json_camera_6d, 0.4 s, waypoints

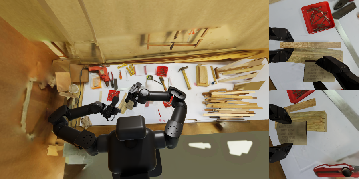R -37 139 1191, -16 53 83, 86 48 -15, 59. L -156 185 1187, 10 12 99, 90 42 -14, 21. Camera 1254, -1 -30 -95
{"right": {"position": [-0.037, 0.139, 1.191], "rotation": [0.480, -0.695, 0.535, 0.863, 0.483, -0.147], "gripper": 0.059}, "left": {"position": [-0.156, 0.185, 1.187], "rotation": [0.434, -0.899, 0.063, 0.896, 0.423, -0.140], "gripper": 0.021}}

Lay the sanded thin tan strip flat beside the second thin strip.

{"right": {"position": [0.104, 0.197, 1.174], "rotation": [0.247, -0.784, 0.570, 0.966, 0.248, -0.079], "gripper": 0.047}, "left": {"position": [-0.261, 0.167, 1.190], "rotation": [0.143, -0.986, 0.081, 0.989, 0.139, -0.049], "gripper": 0.008}}
